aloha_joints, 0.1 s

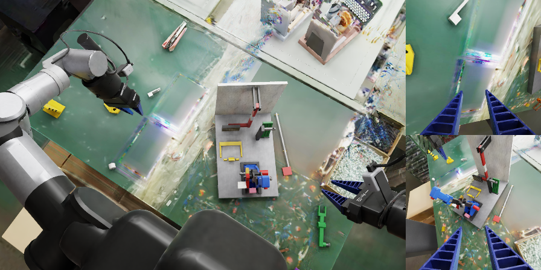R joints -86 -92 88 -96 25 -57 24, 377 -192 305, 8 77 -63, 91 -32 -28, 40. L joints -27 84 -42 -76 117 63 84, 318 414 106, 9 -37 -92, 32 -87 38, 39. Camera 118 25 1130, 24 15 -96, 53 -85 0
[-0.464, 1.472, -0.729, -1.331, 2.034, 1.102, 1.468, 0.38, -1.493, -1.612, 1.538, -1.677, 0.434, -0.999, 0.418, 0.39]

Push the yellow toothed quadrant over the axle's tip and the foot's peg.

[-0.545, 1.447, -0.739, -1.218, 1.849, 1.184, 1.393, 0.39, -1.493, -1.612, 1.538, -1.677, 0.434, -0.999, 0.418, 0.39]
